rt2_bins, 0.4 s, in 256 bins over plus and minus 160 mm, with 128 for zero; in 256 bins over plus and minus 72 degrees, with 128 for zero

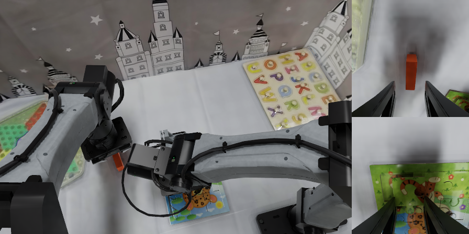R 158 15 22, 15 -3 -99, -4 -100 3, 38. L 253 159 60, -2 1 -100, 20 -98 -1, 41. Camera 7 67 684, 43 -11 -90, -25 -97 0

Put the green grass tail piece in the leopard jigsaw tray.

0 129 128 128 128 128 128 187 128 128 128 128 128 128 151
